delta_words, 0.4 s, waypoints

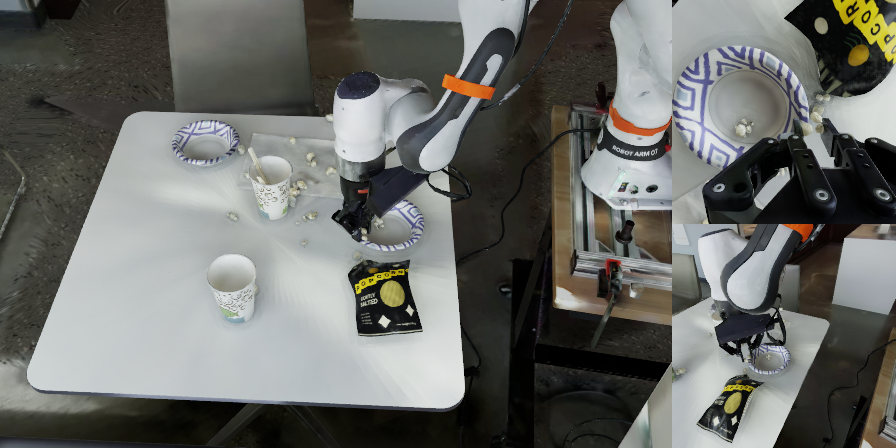R 46 1043 947, 3 100 -1, -69 1 -72, 25. Camera 1105, 0 73 68, 100 0 0

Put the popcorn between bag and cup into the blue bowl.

R right 49 down 5 away 30 tipaway 1 ccw 13 tipleft 2 close 25
